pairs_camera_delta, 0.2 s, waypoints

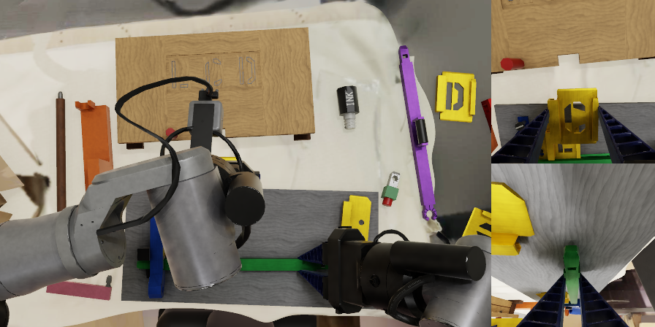R 97 167 723, -48 8 87, 0 100 -10, 19. L -45 15 684, 3 -16 99, 100 1 -2, 67. Camera 749, 3 -10 -100

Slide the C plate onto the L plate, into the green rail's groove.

R: position x=+0 y=+0 z=+0 rotation rx=-0.1 ry=+0.0 rz=+0.1 grip=-19 | L: position x=+19 y=+2 z=+10 rotation rx=+0.2 ry=-0.4 rz=-0.7 grip=-41
